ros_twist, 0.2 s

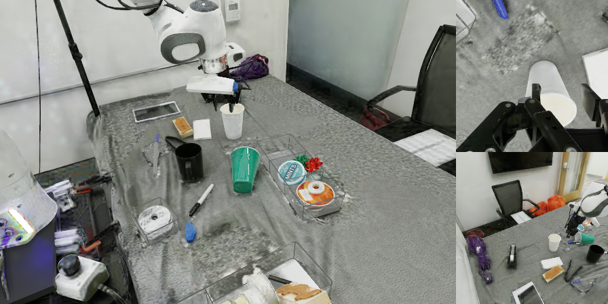R 617 106 160, 19 21 -96, -73 68 0, 44. Camera 256 -734 628, 32 75 -58, 90 -44 -6

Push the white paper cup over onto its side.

twist: {linear: {x: 0.004, y: 0.005, z: -0.005}, angular: {x: 0.01, y: -0.01, z: 0.02}}
gripper: {position: 0.044}
